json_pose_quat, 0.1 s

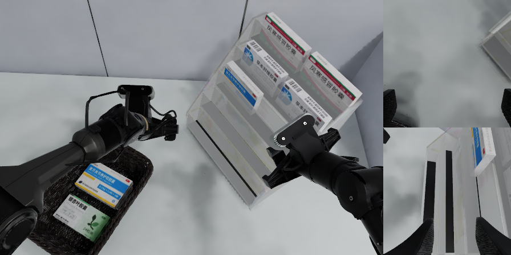R 302 -210 277, 65 28 -70, 55 -81 19, 40. L 411 69 151, 49 -14 -86, -9 -99 11, 99. Camera -20 -7 897, 50 -3 -86, 1 -100 4
{"right": {"position": [0.302, -0.210, 0.277], "rotation": [0.027, -0.870, -0.306, -0.385], "gripper": 0.040}, "left": {"position": [0.411, 0.069, 0.151], "rotation": [0.064, 0.964, -0.031, 0.255], "gripper": 0.099}}

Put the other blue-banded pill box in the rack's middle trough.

{"right": {"position": [0.302, -0.210, 0.278], "rotation": [0.026, -0.869, -0.306, -0.387], "gripper": 0.041}, "left": {"position": [0.387, 0.088, 0.149], "rotation": [0.035, 0.968, 0.066, 0.239]}}
